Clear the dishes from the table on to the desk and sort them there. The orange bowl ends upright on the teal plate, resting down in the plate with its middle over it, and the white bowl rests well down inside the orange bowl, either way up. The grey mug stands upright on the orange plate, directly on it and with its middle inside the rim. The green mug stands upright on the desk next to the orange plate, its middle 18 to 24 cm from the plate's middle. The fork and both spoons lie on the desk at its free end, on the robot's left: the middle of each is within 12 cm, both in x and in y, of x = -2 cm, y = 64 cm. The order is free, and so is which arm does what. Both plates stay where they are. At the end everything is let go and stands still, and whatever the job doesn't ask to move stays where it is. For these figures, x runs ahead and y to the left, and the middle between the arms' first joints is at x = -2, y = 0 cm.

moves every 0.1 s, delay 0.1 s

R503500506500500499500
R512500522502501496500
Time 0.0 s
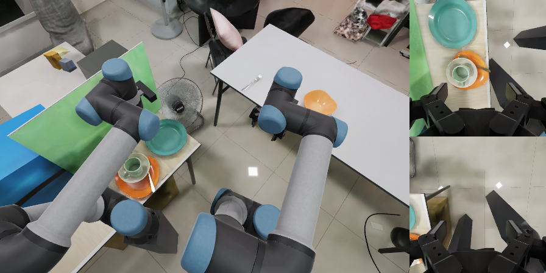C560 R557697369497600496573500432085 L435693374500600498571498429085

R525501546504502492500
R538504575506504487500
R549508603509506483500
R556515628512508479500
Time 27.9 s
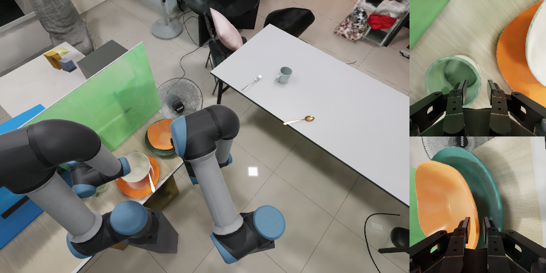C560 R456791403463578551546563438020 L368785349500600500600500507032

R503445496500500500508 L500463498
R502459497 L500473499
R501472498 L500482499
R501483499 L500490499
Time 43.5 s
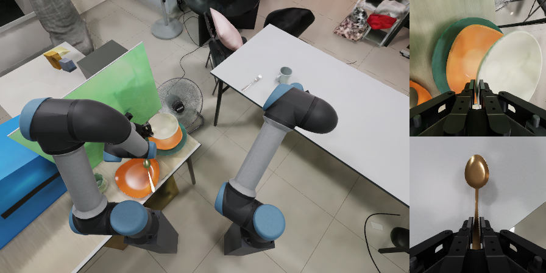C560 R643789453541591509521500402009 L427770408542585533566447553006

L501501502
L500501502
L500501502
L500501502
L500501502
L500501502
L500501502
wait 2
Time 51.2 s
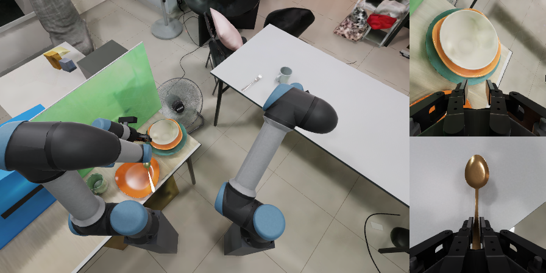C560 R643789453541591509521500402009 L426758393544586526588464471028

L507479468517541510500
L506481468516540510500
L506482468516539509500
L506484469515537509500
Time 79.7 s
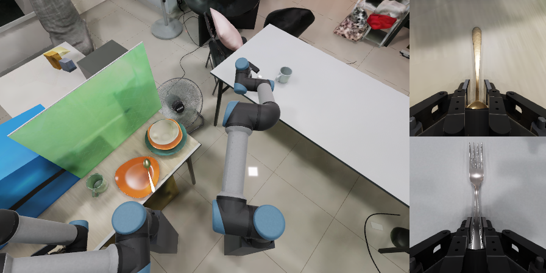C560 R575801524531591528567500425013 L333802271471587541582500558022

R500453500 L501470500500500500506
R500460500 L501476500500500500506
R500470500 L501484500500500500506
R500481500 L501491500
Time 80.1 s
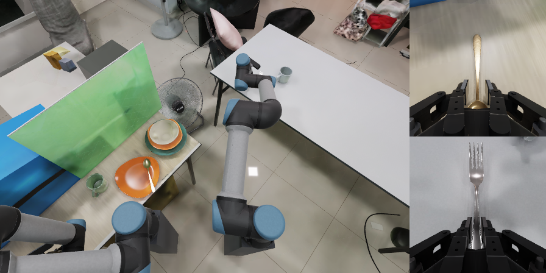C560 R575792524531591528567500425013 L333795271471587541582501558028

R500488500 L501496500
R500493500
R500497500
hold
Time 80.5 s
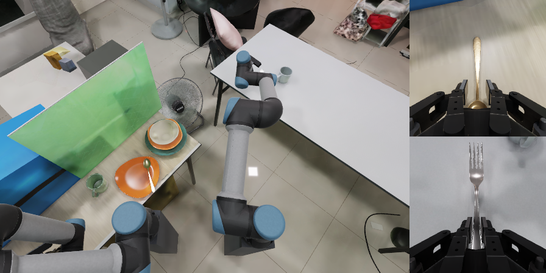C560 R575789524531591528567500425013 L333794271471587541582501558028

hold
R500502500
R500502500
R500502500
R500502500
R500502500
R500502500
R500502500
R500502500
R500502500
R500503500
R500503500
R500502500
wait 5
L499499503
L497496511500503500500
L494492524500507500500
L492487541500512500500
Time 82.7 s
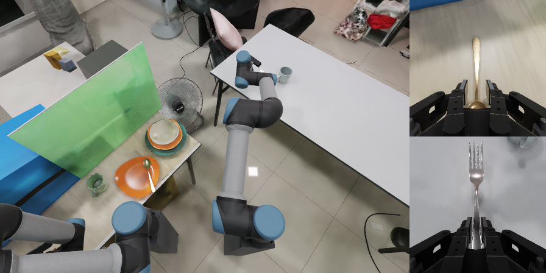C560 R575789524531591528567500425013 L333794272471587541582500557028

L490481558500517500500
L491475576500522500500
L495469593500527500500
L502465607500532500500
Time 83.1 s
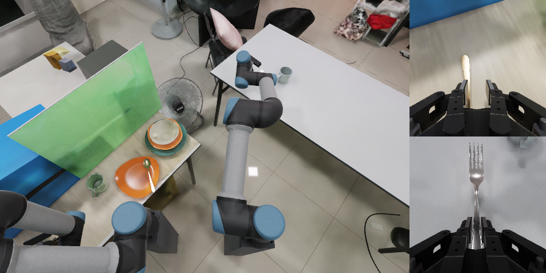C560 R575789524531591528567500425013 L331790285477587544589500546028

L512461620500535500500
L524458629500539500500
L523467601500530500500
L535465603500532500500
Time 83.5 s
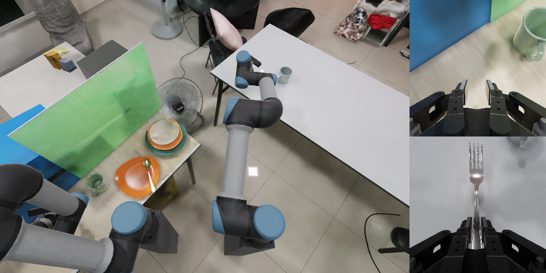C560 R575789524531591528567500425013 L334780316492587549599500516028

L548464606500535500500
L565460614500539500500
L556467590500532500500
L570466590500534500500
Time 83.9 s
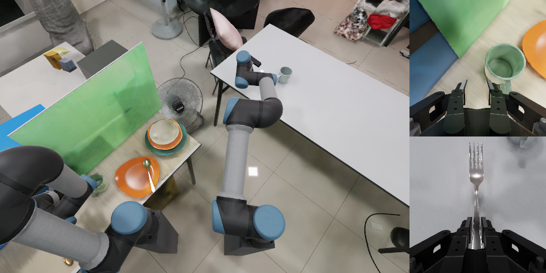C560 R575789524531591528567500425013 L344773337504587550600500492028

L582465586500536500500
L599462586500540500500
L582470566500532500500
L591469559500534500500
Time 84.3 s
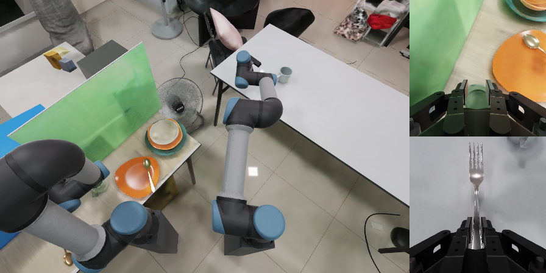C560 R575789524531591528567500425013 L363765358518587546593500463028

L598469551500535500500
L608468545500538500500
L615468537500539500500
L615470527500539500500
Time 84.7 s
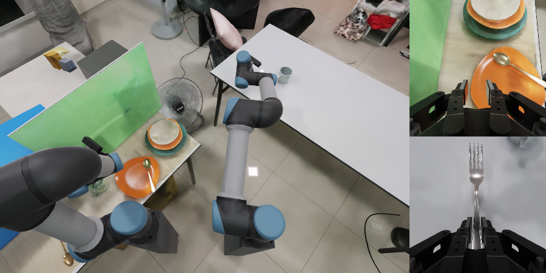C560 R575789524531591528567500425013 L386758371531587539578500438028

L610472516500537500500
L600476507500534500500
L588479499500530500500
L574483495500525500500
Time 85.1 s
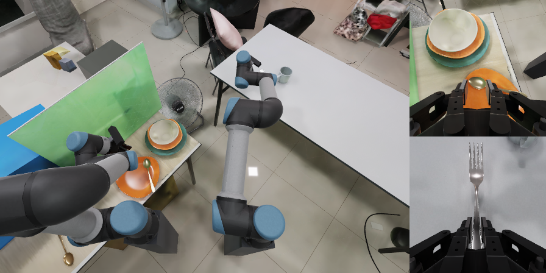C560 R575789524531591528567500425013 L413751376541587528555500417028

L558487493500520500500
L542490493500514500500
L526494494500509500500
L515496496500505500500
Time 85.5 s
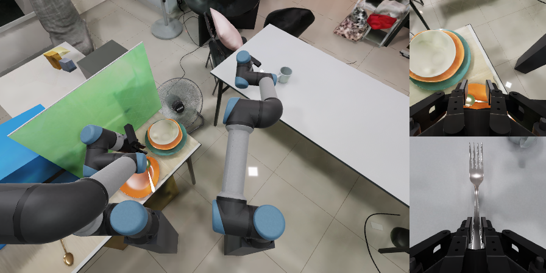C560 R575789524531591528567500425013 L429747374546587519538500408028

L508498497
L504499498
L502499498
L501500499
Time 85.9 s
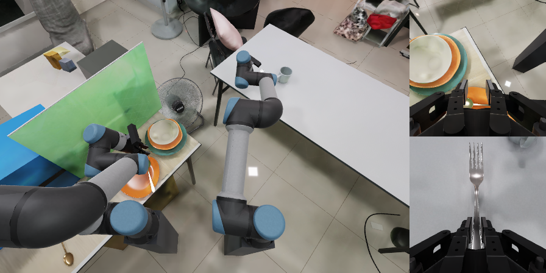C560 R575789524531591528567500425013 L430747374546587518537500407028

L501500499
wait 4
R497500500500499500490
R490498498499496500490
R479497495498492500490
R465494491496486500490
R449490487494480500490
R435487482493473501490
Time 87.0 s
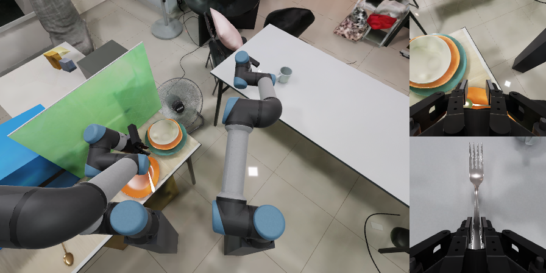C560 R570789522529592528572499431013 L431747374546587518536500407028

R421484475492467501490
R409482467491462501490
R398479458490457501490
R389477449490452501490
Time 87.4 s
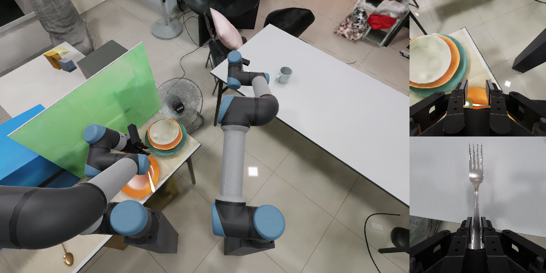C560 R553786518521594528586496450013 L431747374546587518536500407028

R382476438490448502490
R408480450493459502490
R406479441493457502490
R403478431493454502490
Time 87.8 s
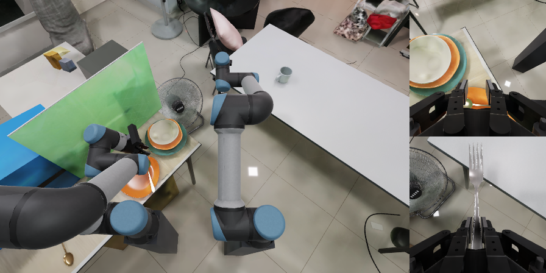C560 R527781506509596526599494487013 L431747374546587518536500407028

R394476416493448503490
R415480431495458502490
R412479420496454503490
R411478409496451504490
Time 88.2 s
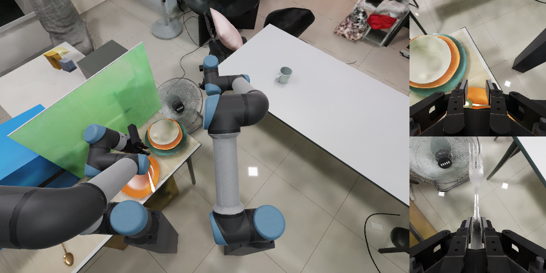C560 R504777490497598522597497526013 L431747374546587518536500407028

R430482426497461503490
R425480412498456504490
R424479400498453505490
R440483418499462505490
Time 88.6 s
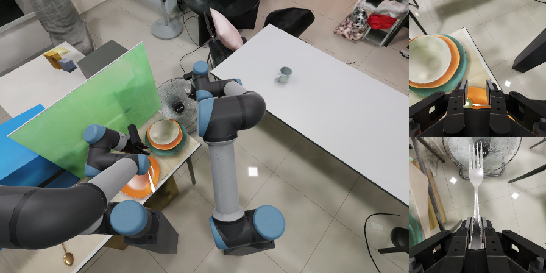C560 R482772469486598515578501562013 L431747374546587518536500407028

R437481405499458506490
R437481395500455507490
R436479380500450508490
R450483403501460506490
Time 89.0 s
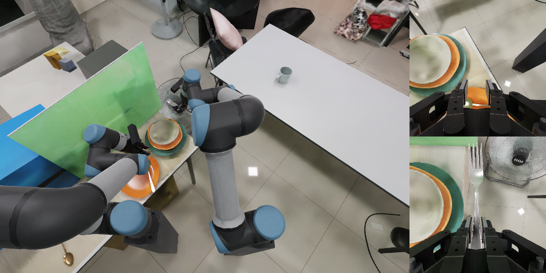C560 R468768449478597509555505583013 L431747374546587518536500407028

R454483398501459507490
R458484395502459508490
R460484387502457509490
R464484383502457510490
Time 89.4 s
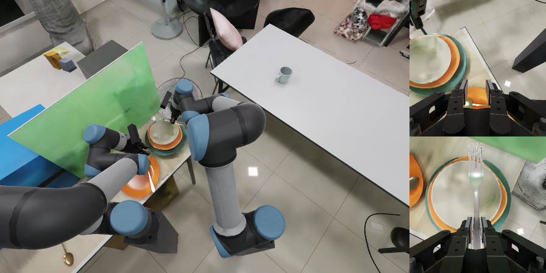C560 R455764424471596501522506597013 L431747374546587518536500407028

R469485386502459510490
R475487394502462510490
R481488406502467510490
R486490420502472509490
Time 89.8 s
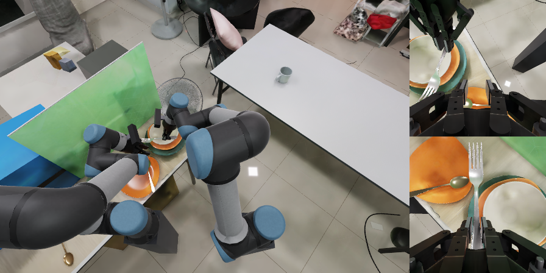C560 R446761397465593491487505599013 L431747374546587518536500407028

R490492436502478507490
R493494454502484505490
R495496470501490503490
R497497483501494502490
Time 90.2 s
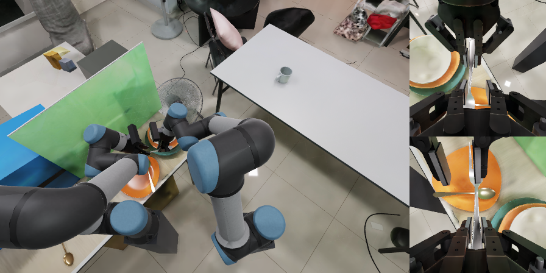C560 R443759381461591485468502595013 L431747374546587518536500407028

R498498491500497501490
R499499495
R499499498
R499499498
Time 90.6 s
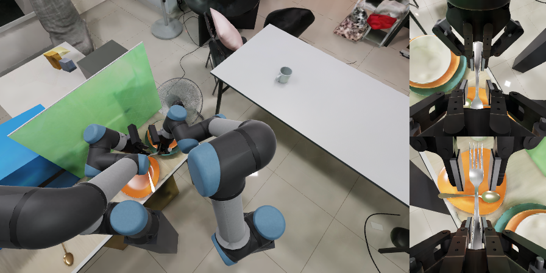C560 R443759378461591484464501593013 L431747374546587518536500407028

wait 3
R499493499
R499488500
R498482501
R498479502
R498476502
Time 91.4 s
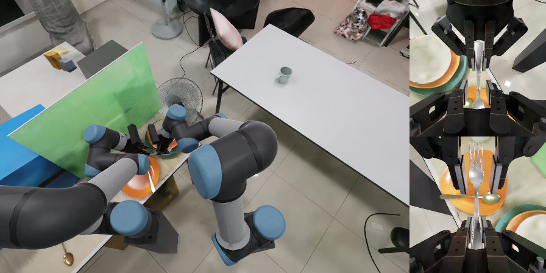C560 R442756378461591484464501593013 L431747374546587518536500407028

R498475502
R499475502
R499476502
R499481502
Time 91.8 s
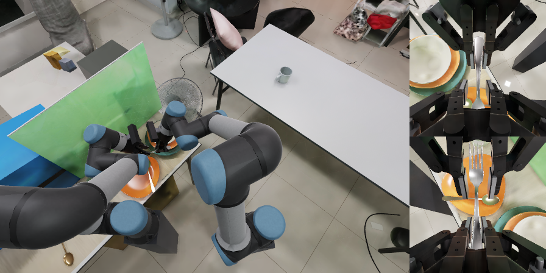C560 R442751378461591484464501593013 L431747374546587518536500407028

R499486502
R499491502
R499495502
R499497502
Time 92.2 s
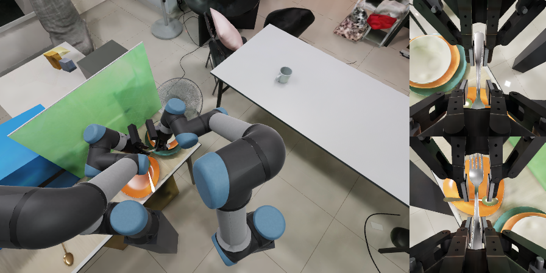C560 R442747378461591484464501593013 L431747374546587518536500407028

R499498502 L500500500500500500472
R499498502 L500500500500500500472
R499499502 L500500500500500500472
hold
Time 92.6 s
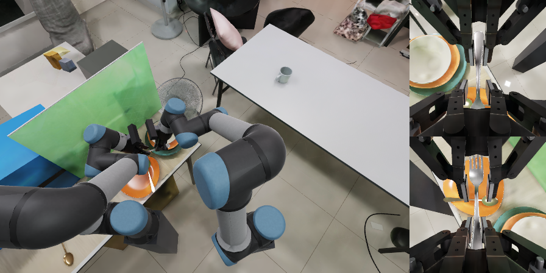C560 R442747378461591484464501593013 L431747374546587518536500407023

L500500500500500500482
L500500500500500500493
L500500500500500500493
L500500500500500500493
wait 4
R500500500500500500514
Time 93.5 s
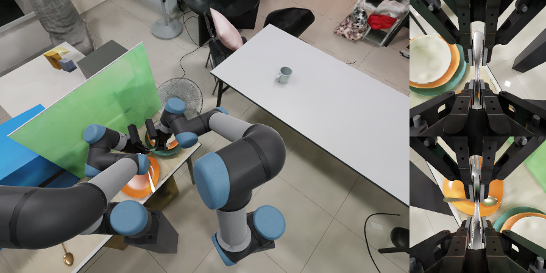C560 R442747378461591484464501593013 L431747374546587518536500407007

R500499500500500500514
R500499500500500500514
R501498501500500500514
R501494501500500500508
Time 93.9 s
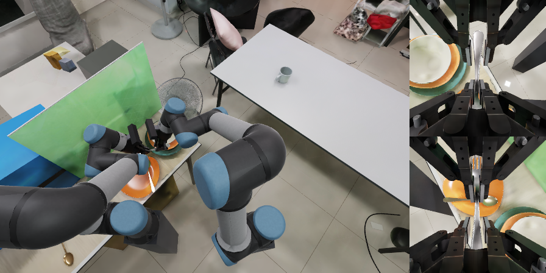C560 R442747378461591484464501593023 L431747374546587518536500407007

R502491501
R503489502
R503488502
R504488503
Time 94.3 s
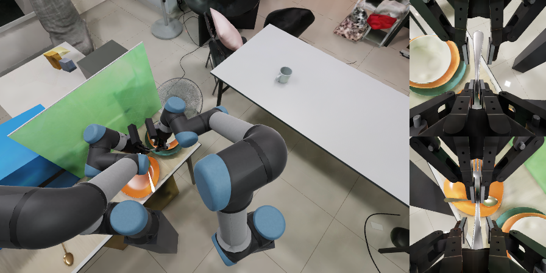C560 R442745378461591484464501593028 L431747374546587518536500407007

R504489503
R503491503
R503492503
R503492503
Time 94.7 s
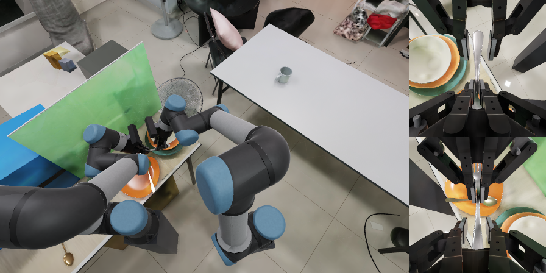C560 R443742378461591484464501593028 L431747374546587518536500407007

R503493503
R503493503
R503494503
R502494503
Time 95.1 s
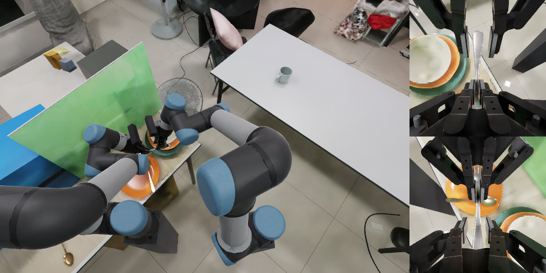C560 R443741378461591484464501593028 L431747374546587518536500407007

R502495503
R502495503
R502496502
R502496502
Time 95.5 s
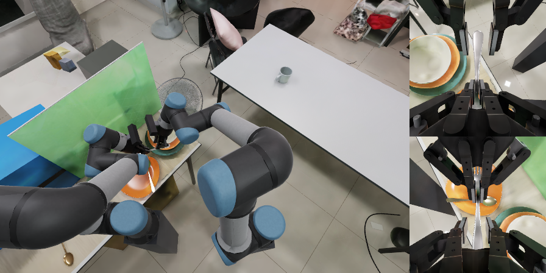C560 R443739378461591484464501593028 L431747374546587518536500407007

R502496502
R502496503
R503496503
R503496503
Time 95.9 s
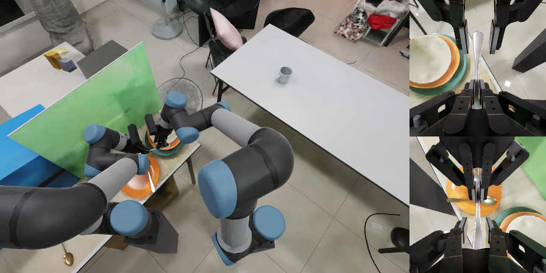C560 R443738378461591484464501593028 L431747374546587518536500407007

R503496503
R502496502
R502497502
R502498502
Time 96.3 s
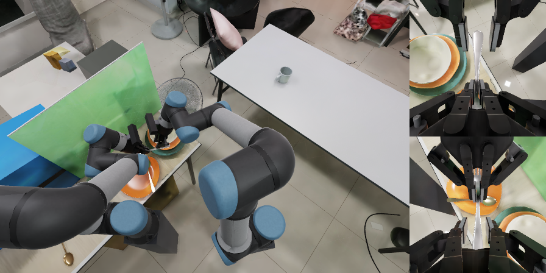C560 R444737378461591484464501593028 L431747374546587518536500407007

R502498502
R501499503
R501499502
R501500502
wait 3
R501501505501501500500
R502502516501504499500
R505503533501509498500
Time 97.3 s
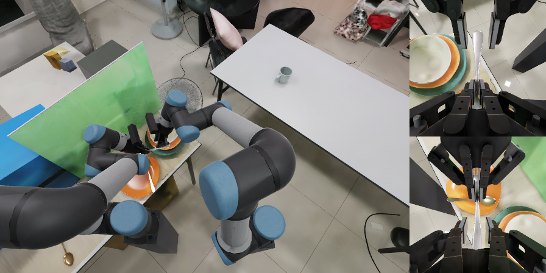C560 R444737379461591484464501593028 L431747374546587518536500407007

R509506554502515496500
R514509577502522494500
R522512600503529493500
R531515621503536492500
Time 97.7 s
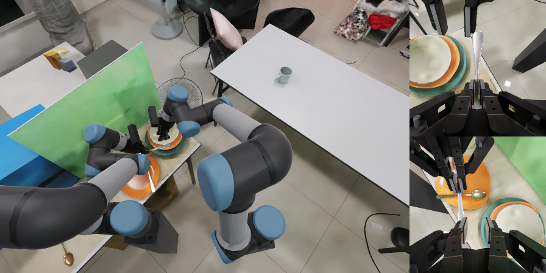C560 R447738393462592491477500597028 L431747374546587518536500407007

R527513599503530494500
R536516612503534494500
R548519625504539494500
R541517601504532495500
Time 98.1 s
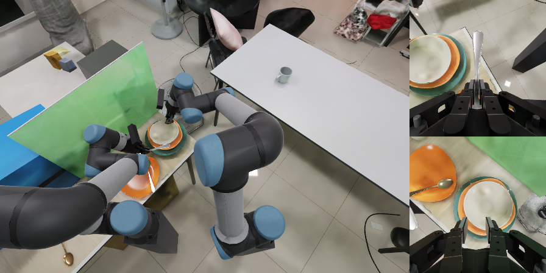C560 R454740416466594502502499600028 L431747374546587518536500407007

R555520618505539495500
R571524632506545495500
R560520607505537496500
R578524622506544496500
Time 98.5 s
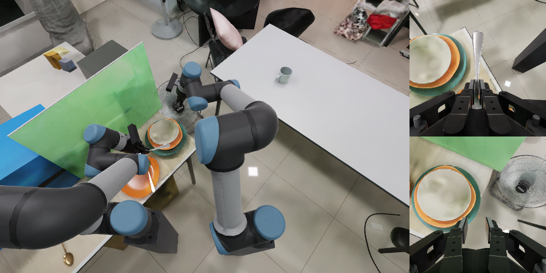C560 R470744449474595518538493592028 L431747374546587518536500407007

R561519589504532497500
R581524604506540498500
R564520578505531499500
R587525596507540499500
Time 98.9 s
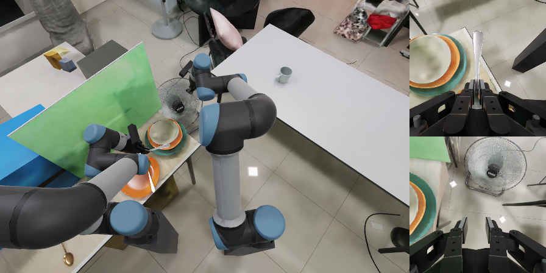C560 R485748469482595527561489579028 L431747374546587518536500407007

R569521572506531499500
R594526588508540500500
R574522566506531500500
R600527580509540501500
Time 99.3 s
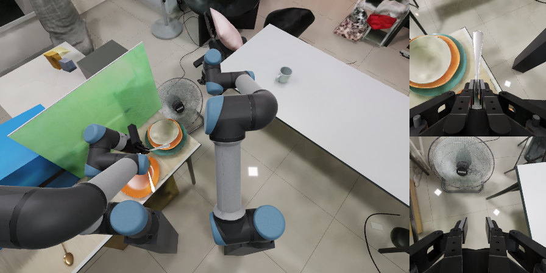C560 R505752489492593536581484557028 L431747374546587518536500407007

R579522560507531501500
R605528570510539502500
R628532574513546502500
R607528559511538502500
